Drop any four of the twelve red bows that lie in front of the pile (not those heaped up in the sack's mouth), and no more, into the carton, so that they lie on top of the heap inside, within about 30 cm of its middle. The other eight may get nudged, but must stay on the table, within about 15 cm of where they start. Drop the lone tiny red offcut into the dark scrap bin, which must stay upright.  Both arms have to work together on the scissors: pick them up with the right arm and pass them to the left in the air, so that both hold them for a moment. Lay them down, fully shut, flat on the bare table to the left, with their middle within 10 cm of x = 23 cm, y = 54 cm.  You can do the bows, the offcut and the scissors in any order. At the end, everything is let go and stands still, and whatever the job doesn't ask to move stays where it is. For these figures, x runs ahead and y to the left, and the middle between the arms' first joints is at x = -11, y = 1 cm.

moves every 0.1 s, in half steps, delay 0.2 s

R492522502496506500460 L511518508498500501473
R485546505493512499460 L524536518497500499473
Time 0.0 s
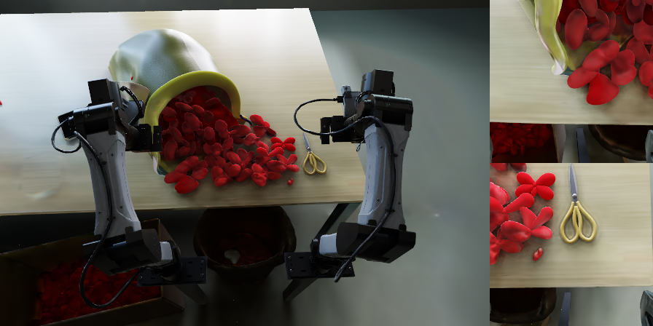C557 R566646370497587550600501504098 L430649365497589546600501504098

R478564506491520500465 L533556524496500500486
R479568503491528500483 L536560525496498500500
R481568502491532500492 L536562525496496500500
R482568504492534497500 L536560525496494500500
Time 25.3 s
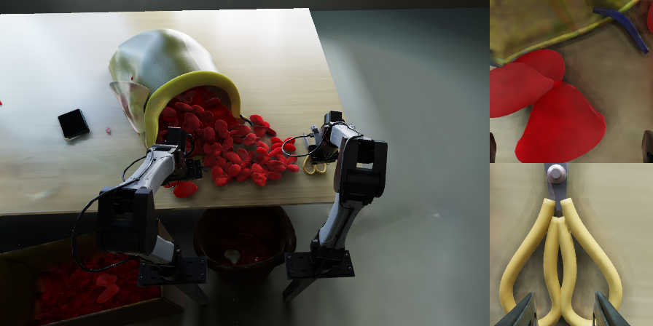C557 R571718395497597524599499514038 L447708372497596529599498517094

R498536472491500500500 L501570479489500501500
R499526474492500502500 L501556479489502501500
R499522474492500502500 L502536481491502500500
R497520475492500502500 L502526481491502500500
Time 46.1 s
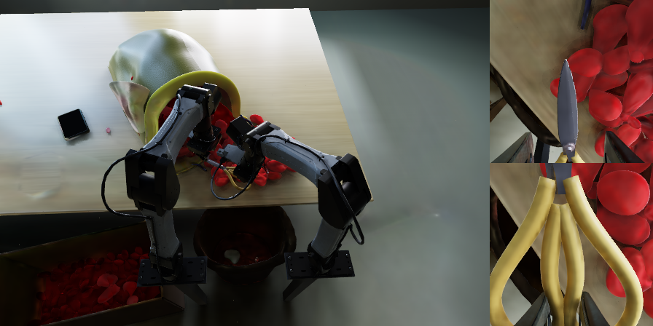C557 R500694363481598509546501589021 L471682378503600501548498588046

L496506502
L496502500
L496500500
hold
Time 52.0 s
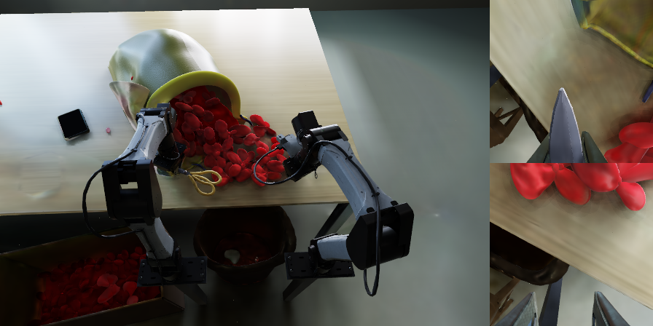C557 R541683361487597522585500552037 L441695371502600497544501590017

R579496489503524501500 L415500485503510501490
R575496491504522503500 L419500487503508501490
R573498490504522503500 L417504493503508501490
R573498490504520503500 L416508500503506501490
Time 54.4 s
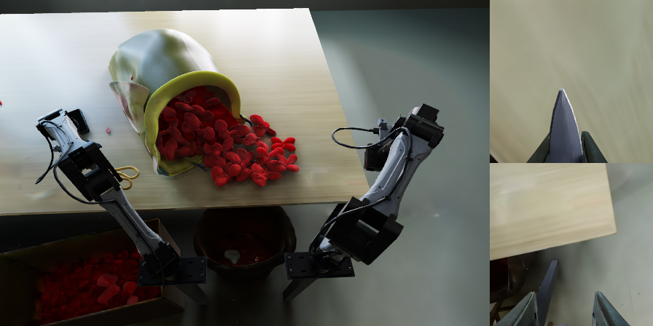C557 R594665356505595532599500485037 L366707382502600500536499593017

R499496503 L454566506
R501496502 L470562503
L478556501
L483542501
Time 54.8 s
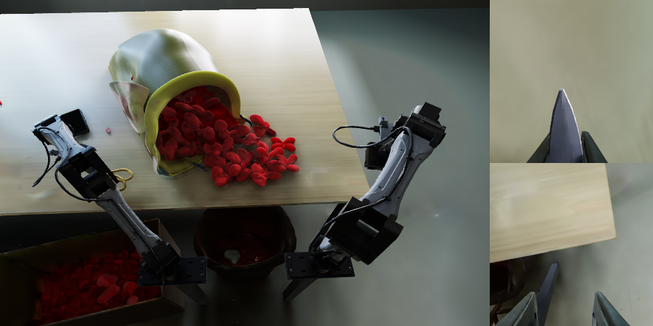C557 R594664357505594534599500486037 L358717384503600500535499594017

L490538494
L497534488496498495490
L500532487494498496490
L500528487494498496529
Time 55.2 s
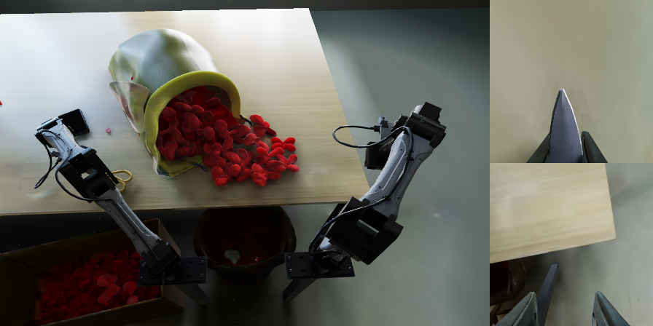C557 R594664357505594534599500487037 L355721386501600502536498593017

L499524487496498495529
L499522487496498495521
L499520489
L501488488
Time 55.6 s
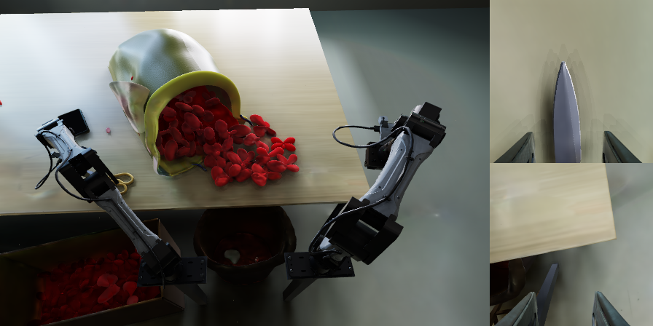C557 R594664357505594534599500487037 L355722386501600501536498593044

L503452492497500499500
L498418501503500505500
L491424509506500508500
L505428502507500514500
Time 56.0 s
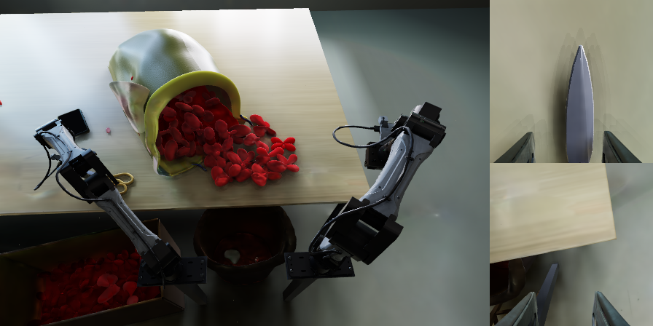C557 R594664357505594534599500487037 L357720383505600498535500594044

L519430498506500517500
L535414486505500520500
L524394495511500524500
L522392501512500525500
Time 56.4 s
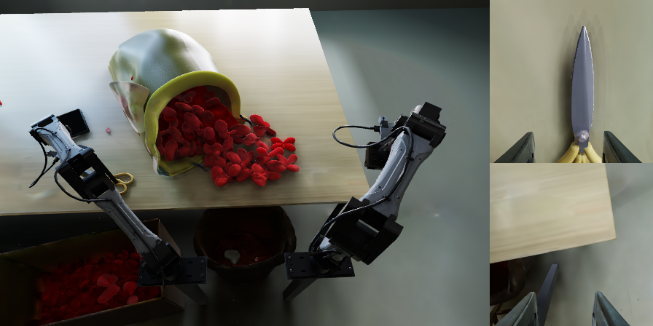C557 R594664357505594534599500487037 L358714382503600498535500594044

L522412499510500522500
L523432493507500519500
L520438495506500517500
L516438497505498515500
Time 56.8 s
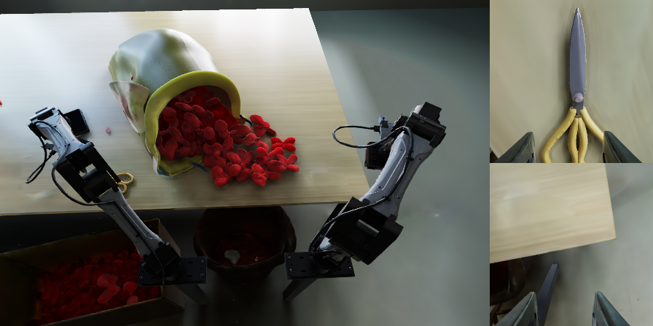C557 R594664357505594534599500487037 L362703381494600503535499594044

L513440500505498515500
L513444499505500515500
L513448499505500515500
L511448499507500514500
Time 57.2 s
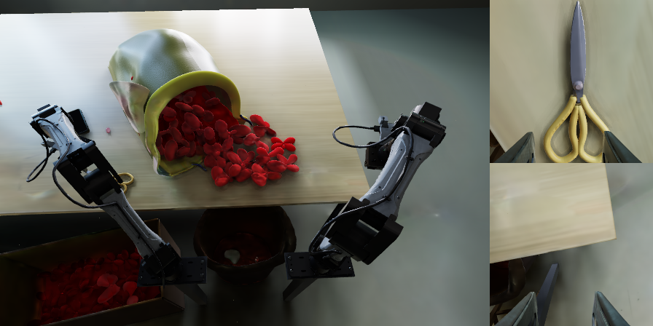C557 R594664357505594534599500487037 L364699380491600503535500594044

L511446499507500514500
L509450500507500514500
L505454502506500513500
L505460502505500511500
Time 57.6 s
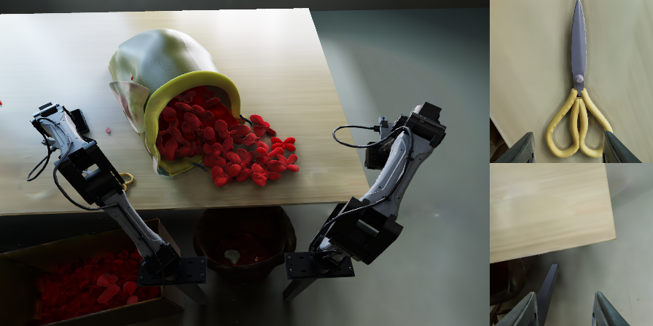C557 R594664357505594534599500487037 L365696379488599504535500594044

L504464503505500511500
L504464503504500509500
L505462502504500509500
L504466503506500508500
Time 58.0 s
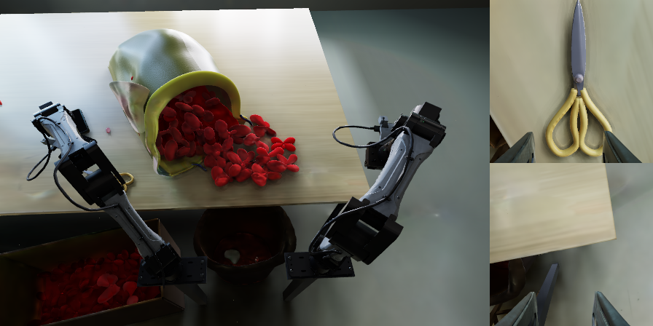C557 R594664357505594534599500487037 L366695379487599504535501594044

L503476501505500506500
L500492500
L500506500
L500510500
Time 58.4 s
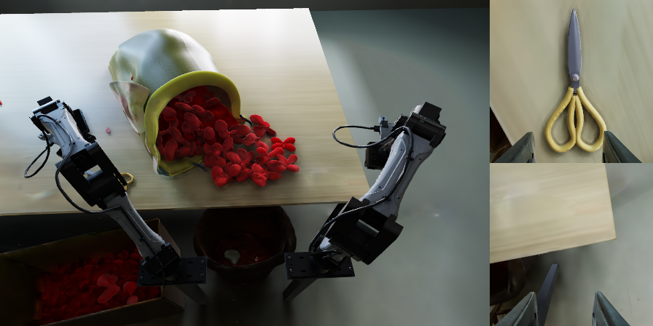C557 R594664357505594534599500487038 L366690380483598507535499594044

L500510500
L501508502
L501506502
L500506500
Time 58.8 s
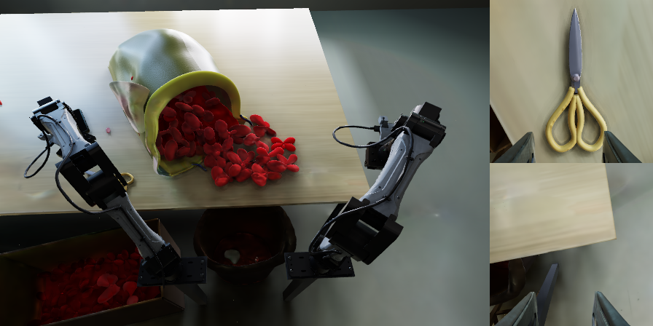C557 R594664357505594534599500487038 L366690380483598507535499594044

L500506500
L500506500
L500504500
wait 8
L521504492499508498530
L542502482499514498530
L569494472500524500514
L578466474506530504500
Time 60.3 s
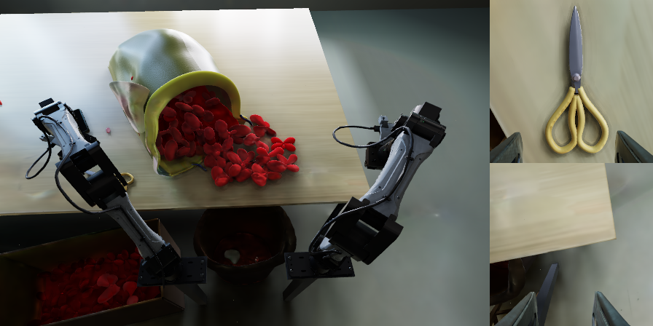C557 R594664357505594534599500486038 L367693379484599505536501593066

L581454475510534506500
L581460475509534505500
L584474472507536501500
L582480472507536501500
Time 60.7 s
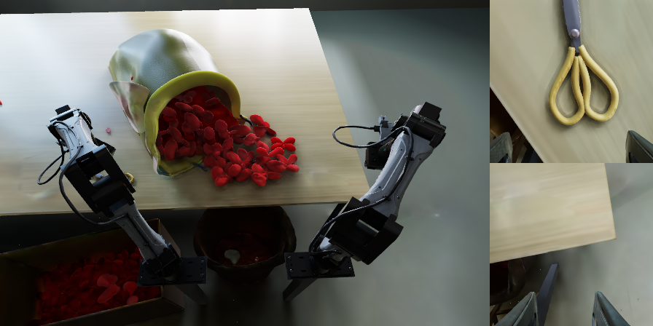C557 R594664357505594534599500486038 L380694373485599506548502588073

L583480474507536501500
L584478476507534501500
L585480480507534501500
L585482482508534503500
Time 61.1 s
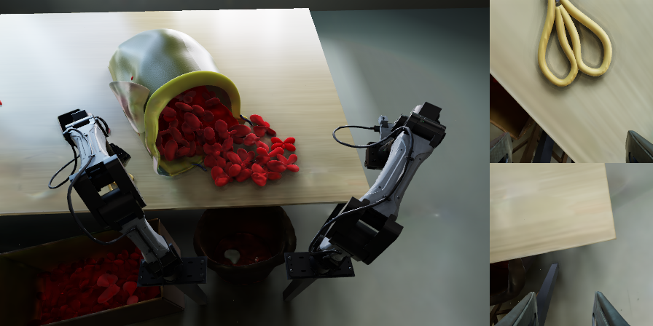C557 R594664357505594534599500486038 L393693368487599509563501578073

L586484486507532501500
L586486486507532501500
L586488490507530501500
L586488490507530501500
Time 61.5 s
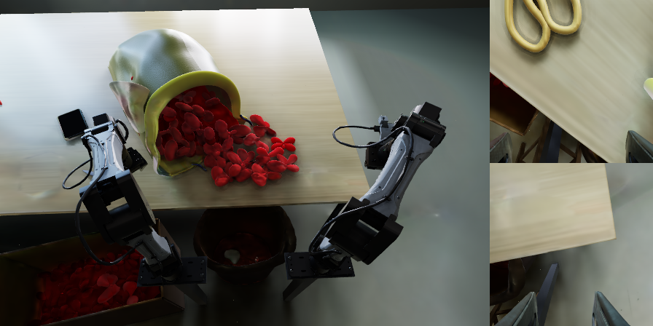C557 R594664357505594534599500486038 L408692365488599512575501566073

L586490495506528499500
L587490497506526499500
L587492501506524499500
L587492501506522499500
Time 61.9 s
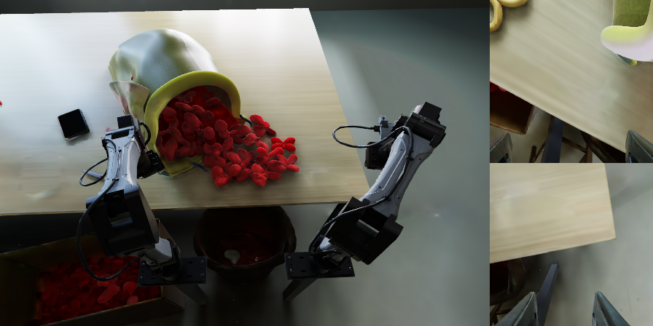C557 R594664357505594534599500486038 L422692364490598514586501551073

L583494503506518499500
L582494505506516499500
L579494509507516501500
L578494510507516501500
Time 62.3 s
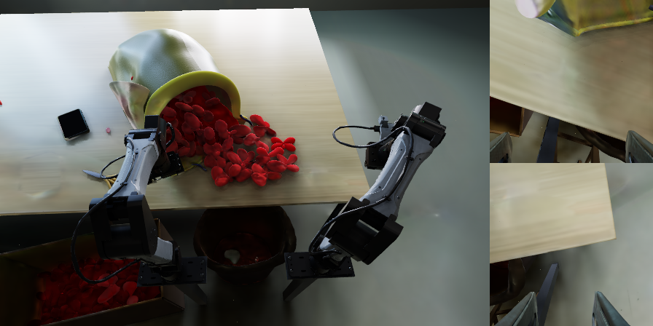C557 R594664357505594534599500486038 L438692365493598516593500536073

L576496511505514502500
L575498513504514500500
L577498519504514500500
L578492525507516501500
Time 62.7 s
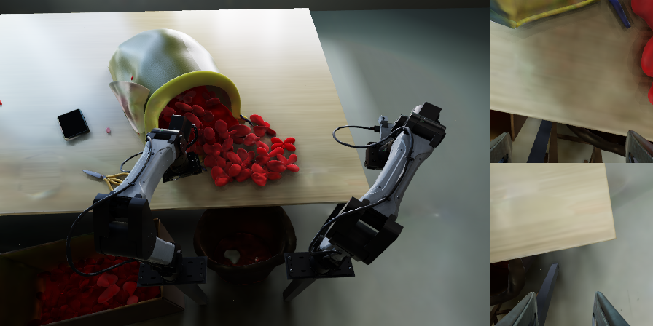C557 R594664357505594534599500486038 L453693366496598518597500524073

L580486529509516500500
L580486529509516500500
L582486528509516500500
L584488529509516500500
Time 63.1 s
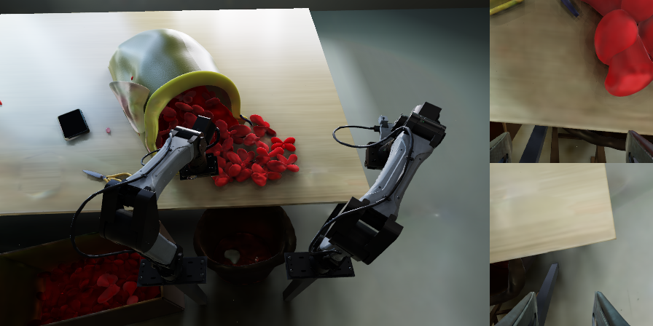C557 R594664357505594534599500486038 L466695367498598518599500511073

L584486529510516498500
L584486529508518498500
L583486527508518498500
L586488528508518498500
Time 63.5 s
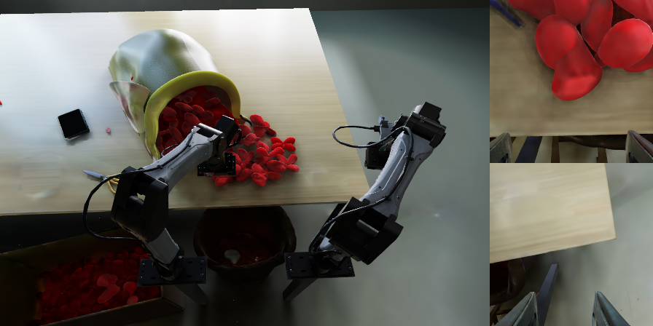C557 R594664357505594534599500486038 L481695370500598519600501499073

L585490526508518498500
L586488528508518498500
L581488526507518497500
L571486524507516497500
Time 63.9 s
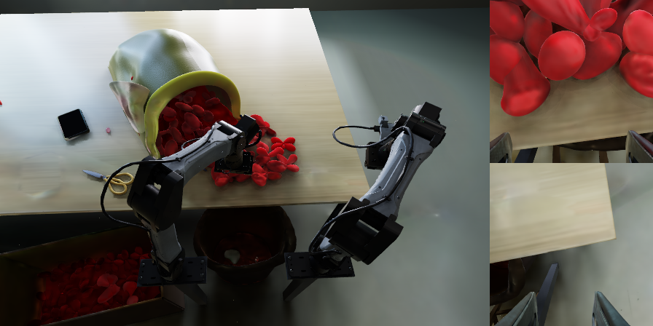C557 R594664357505594534599500486038 L495696372502598520599501487073

L558488519505514497500
L540486514505512497500
L533488513506510499500
L532486511504510498500
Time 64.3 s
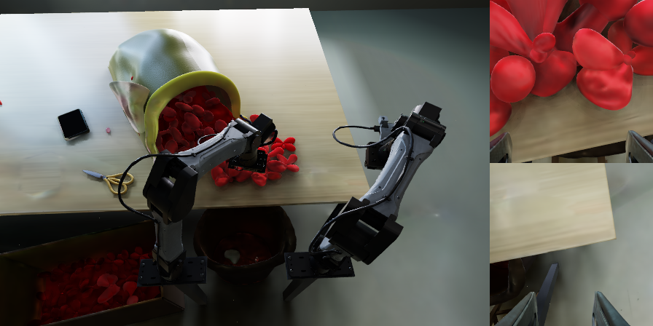C557 R594664357505594534599500486038 L505696375505598521598500479073

L533488513504510498500
L527490511504508500500
L526490508503508501500
L523488507502508499500
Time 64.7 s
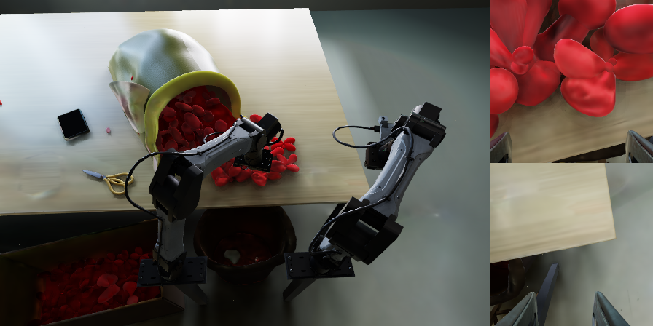C557 R594664357505594534599500486038 L510696376506597522597500475073

L521488508504508498500
L521488508504508498500
L519490507502506499500
L516490506
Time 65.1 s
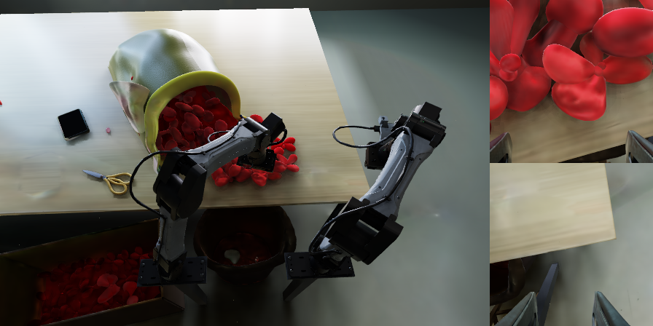C557 R594664357505594534599500486038 L513697377506597522596500473073

L509490505
L508488503
L508488503
L508488503
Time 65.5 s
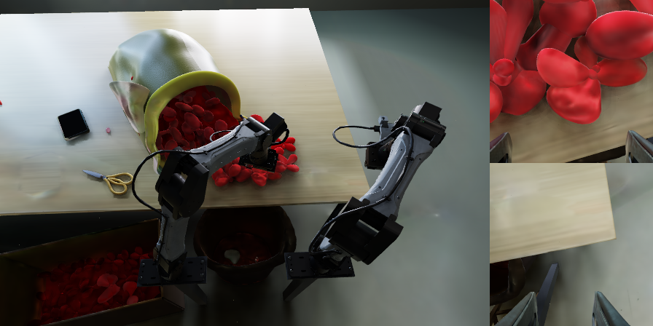C557 R594664357505594534599500486038 L514697377507597522596500472073

L505492502
L503496501
hold
hold
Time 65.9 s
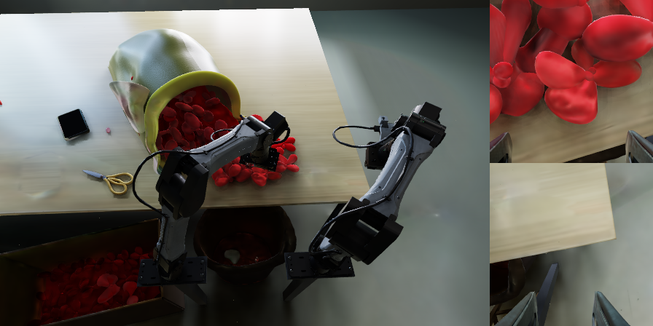C557 R594664357505594534599500486038 L515695377507597523596500471073

hold
L501522497
L505544496
L503572492
L495594485495500504500
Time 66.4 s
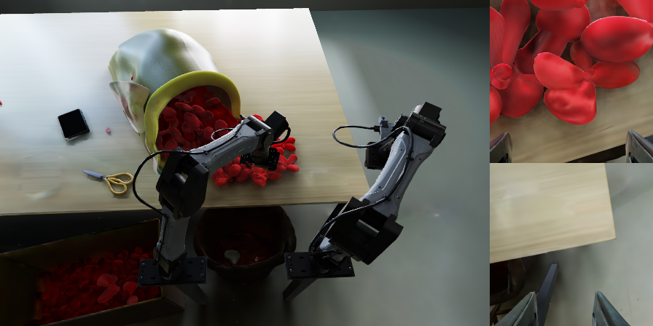C557 R594664357505594534599500486038 L516696378508597524595499470073

L491602485496500506500
L488602488496500506500
L486592489496498506500
L484586490496498506500
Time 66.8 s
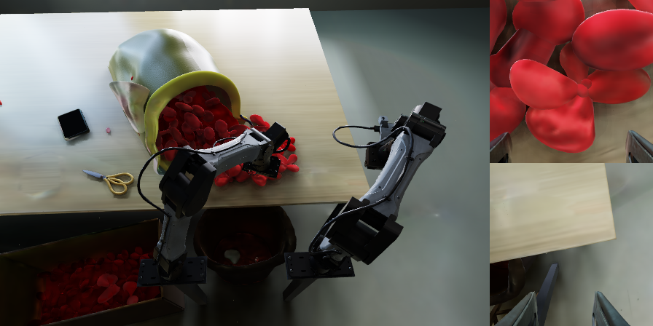C557 R594664357505594534599500486038 L517708378510597524595498469073

L484568490495498504500
L484554490
L485536492497498504495
L488524493499498503495
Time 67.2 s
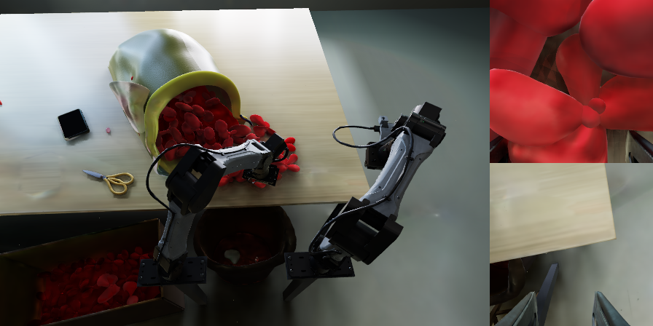C557 R594664357505594534599500486038 L517720377509597523595499469073

L488518493499498503494
L488516493499498503494
L486516493499498503494
L488516493499498503494
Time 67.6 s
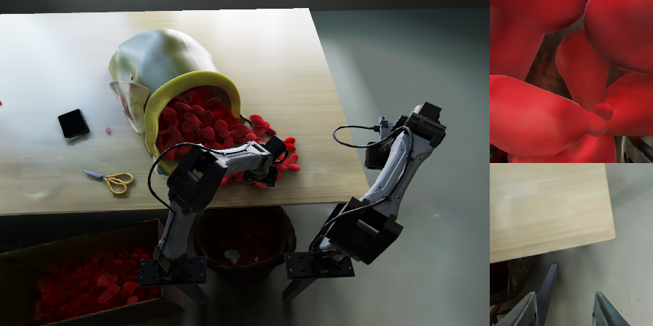C557 R594664357505594534599500486038 L517721377509597523595499469067

L488510494499498503494
L493504499501498502494
L496502500500498500494
L496502500500498500494
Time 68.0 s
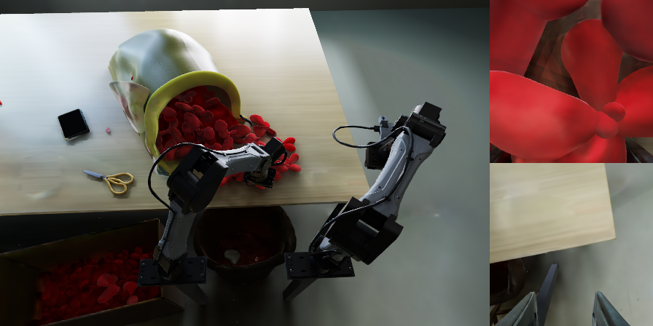C557 R594664357505594534599500486038 L516723376508597523595500469059

L496500500500498500494
L497500499500500500494
L497500499498500501495
L497498499498500501507
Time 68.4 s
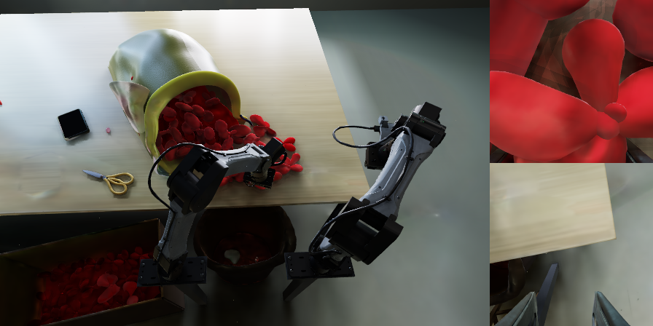C557 R594664357505594534599500486038 L516723376508597523595500469055

L497476499
L499454498
L503410501
L511372510506500495500
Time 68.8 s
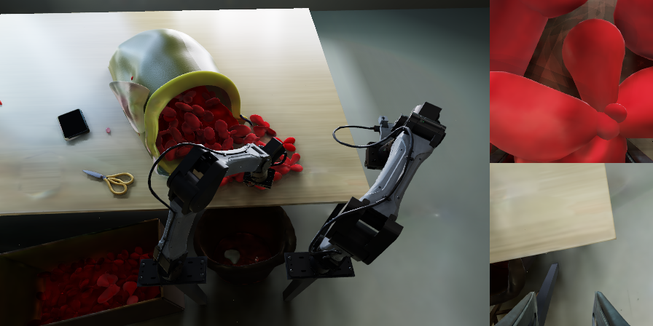C557 R594664357505594534599500486038 L515723375506597522595501469054

L505340520514492487500
L491326524516484483500
L466334516516476486500
L447348518514468487500
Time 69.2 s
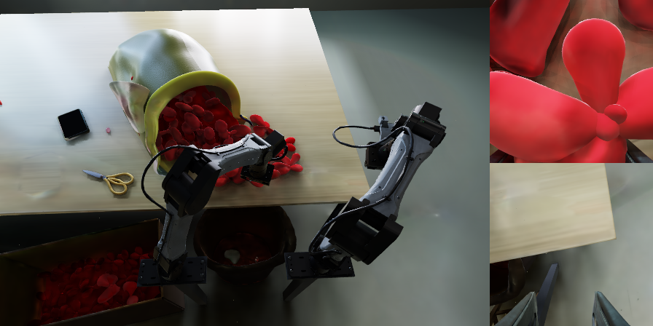C557 R594664357505594534599500486038 L512710372501599517595504470054

L449374518515468489500
L459392517515472489500
L481424516513482490500
L493446514511490490500
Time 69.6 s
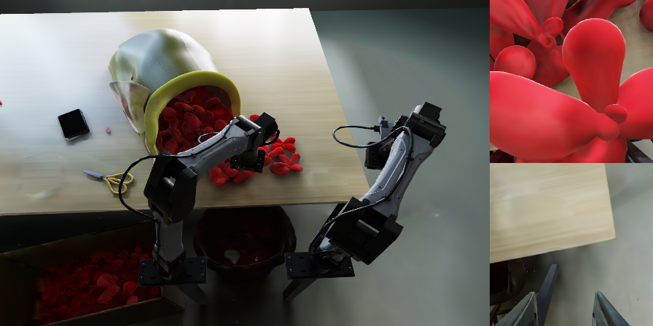C557 R594664357505594534599500486038 L503692372500598519598504483054

L501458513509494491500
L501460511507496492500
L501460513509496491500
L503460512509498491500
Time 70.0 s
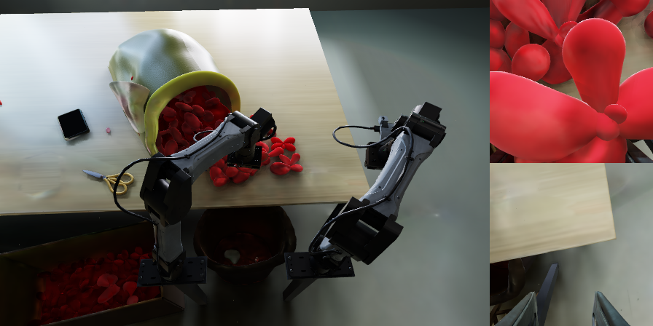C557 R594664357505594534599500486038 L501689372499598520599503488054

L502466510508498494500
L503476505506498495500
L499490503
hold
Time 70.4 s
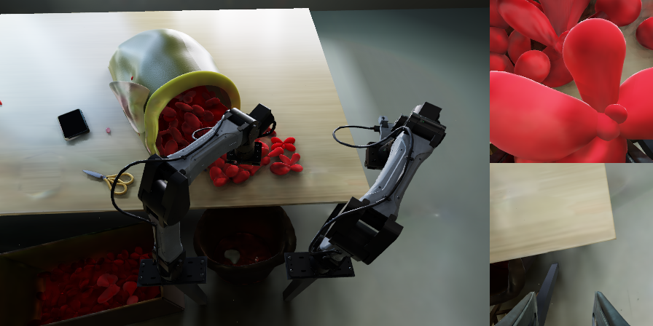C557 R594664357505594534599500486038 L501684374502597523599501489054

hold
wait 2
L471502494
L440502491498498501500
L430504487
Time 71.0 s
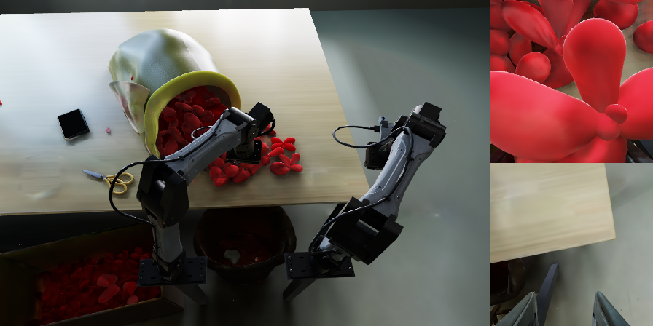C557 R594664357505594534599500486038 L501683374503597524599500490054

L429506485
L430514482494504501500
L426516480492504502500
L426516480493506499500
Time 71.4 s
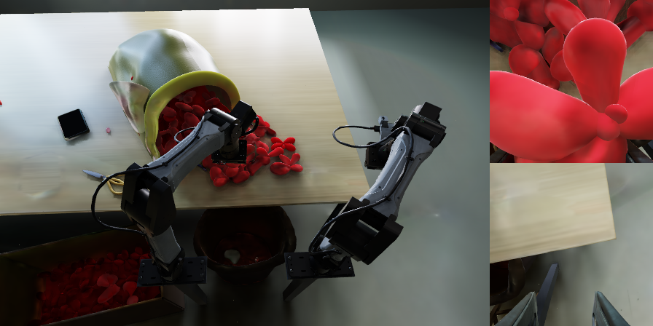C557 R594664357505594534599500486038 L488681373501597526600500495054

L425516478493508499500
L428516479493508499500
L431516480493508499500
L430516478493508499500
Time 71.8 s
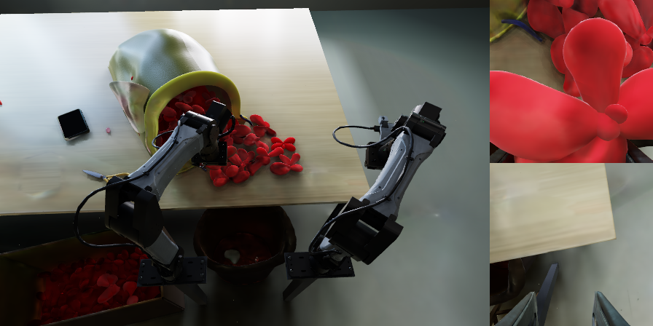C557 R594664357505594534599500486038 L473681371500597525600501499054

L431516480493510499500
L430516478492510497500
L430518478492510497500
L432520477492510497500
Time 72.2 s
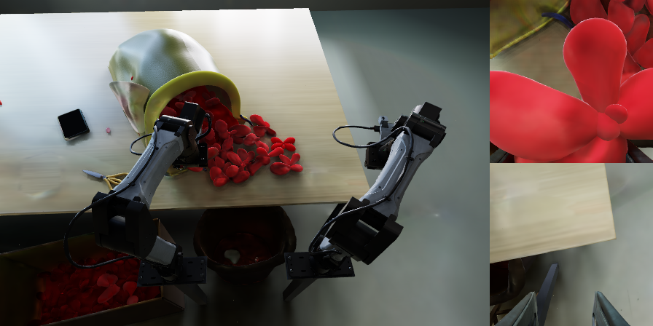C557 R594664357505594534599500486038 L459681369498597525600501502054

L433520476491512495500
L433520476491512495500
L436518477491514495500
L437518474491514495500
